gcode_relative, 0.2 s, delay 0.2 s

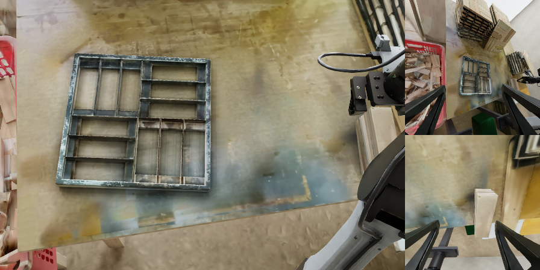R 350 -411 143, 1 -2 -100, -2 -100 2, 97. L 279 309 353, 70 -35 -62, 1 -87 50, 98. Camera -2 4 852, 38 -9 -92, -3 -100 8

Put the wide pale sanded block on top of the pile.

T1 G91 G1 X0.1 Y-0.6 Z0.0 A0.0 B0.2 C0.1 S98.2
